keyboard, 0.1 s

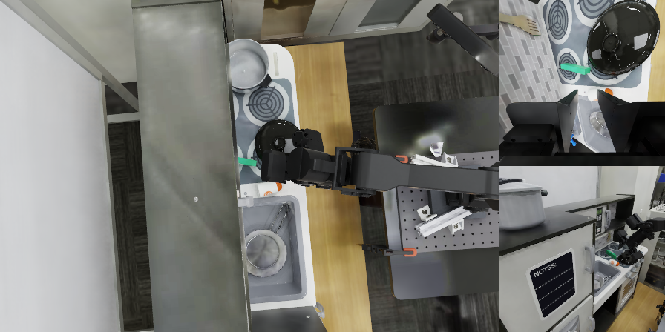R 64 840 39, -58 81 4, 81 58 -9, 29. Camera 1002, 0 100 6, 100 0 0

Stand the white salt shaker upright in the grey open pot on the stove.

> d1 f2 s4 k5 e7 l1 z13
